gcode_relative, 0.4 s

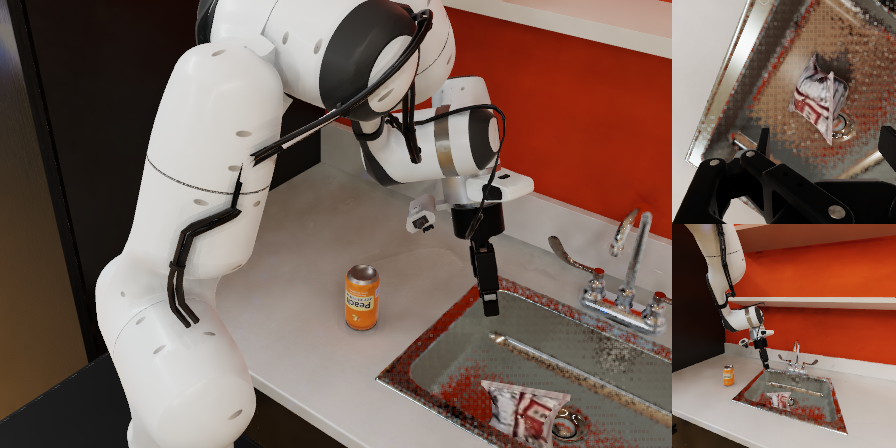R 510 -110 222, -19 -36 -92, 81 48 -35, 87. Camera -350 -471 953, 67 51 -54, 61 -79 1

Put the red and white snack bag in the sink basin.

G91 G1 X0.7 Y0.2 Z0.1 A-0.4 B0.0 C-0.1 S87.3
